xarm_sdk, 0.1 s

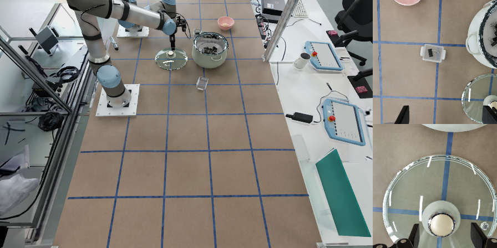R 335 4 113, 0 0 -100, 10 -100 0, 66. L 478 245 370, -1 -2 -100, 4 -100 2, 88. Camera 429 -1113 1015, 0 48 -88, 100 0 0
right.set_servo_cartesian([334.7, 3.6, 112.9, 179.8, 0.1, 5.6])
right.set_gripper_position(634)
left.set_servo_cartesian([478.0, 244.6, 370.3, 178.8, 0.4, 2.1])
left.set_gripper_position(850)

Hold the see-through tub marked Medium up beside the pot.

right.set_servo_cartesian([337.0, 3.8, 119.0, 179.9, 0.0, 5.6])
right.set_gripper_position(632)
